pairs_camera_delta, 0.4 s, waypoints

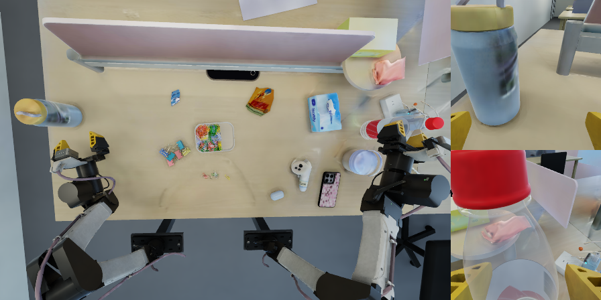R 520 -61 541, 37 -92 15, 91 39 12, 61. L -493 -36 633, -31 -95 2, 95 -31 1, 93. Camera 762, 6 10 -99

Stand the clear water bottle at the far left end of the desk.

R: position x=-70 y=+15 z=-14 rotation rx=+2.2 ry=+2.9 rz=-12.3 grip=-7 | L: position x=+47 y=+13 z=-16 rotation rx=+0.3 ry=-2.4 rz=+12.2 grip=+1
